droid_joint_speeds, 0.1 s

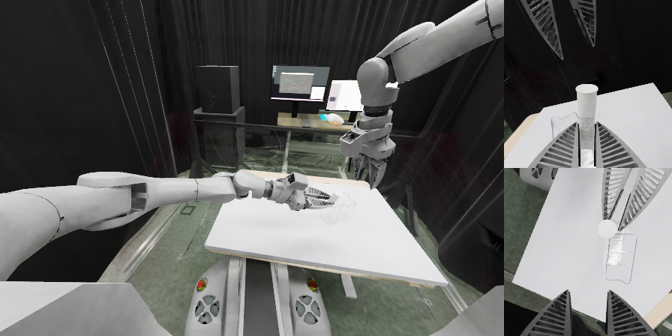R joints 67 -38 -161 -109 31 -18 64, 236 -359 245, 9 -27 -96, 94 33 0, 46. L joints 22 28 92 -83 -41 -10 -22, 250 -262 145, 11 -95 -30, -94 0 -34, 19. Base. Camera -243 26 570, 87 0 -50, 0 -100 0

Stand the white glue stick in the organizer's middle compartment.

[0.00, 0.00, 0.00, 0.00, 0.00, 0.00, 0.00, 0.61, 0.54, -0.34, -0.27, 0.15, -0.10, 0.01, 0.43, 0.95, 0.000, 0.000, 0.00]
